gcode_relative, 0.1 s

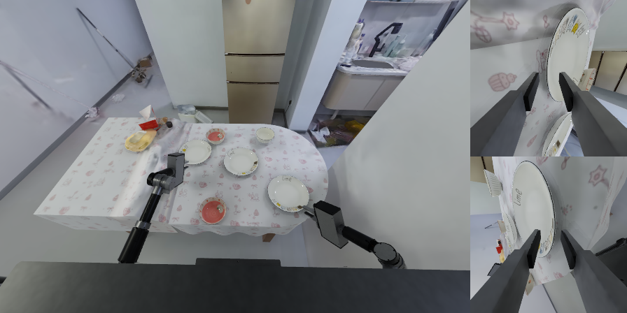R 413 -307 55, 65 37 -66, -57 -34 -75, 25. L 665 290 54, 73 -12 -67, 67 -11 74, 24. Base. Camera 144 2 775, 63 2 -78, 2 -100 -1

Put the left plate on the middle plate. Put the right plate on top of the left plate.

T1 G91 G1 X-0.3 Y0.7 Z-2.6 A0.1 B0.2 C0.0 S23.7
T2 G91 G1 X1.7 Y-1.0 Z-1.6 A0.0 B0.0 C0.0 S24.3
